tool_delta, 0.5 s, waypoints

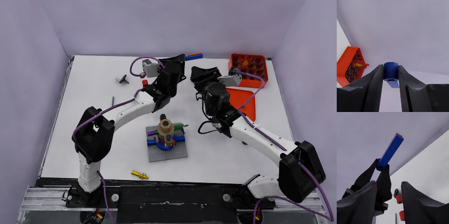R 115 664 571, -4 5 100, 55 83 -2, 34. L 54 676 650, 8 16 98, -1 -99 16, 20. Camera 965, 0 86 51, 100 0 0

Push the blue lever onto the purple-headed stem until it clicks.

R542500519499527530501 L469519484485500491480
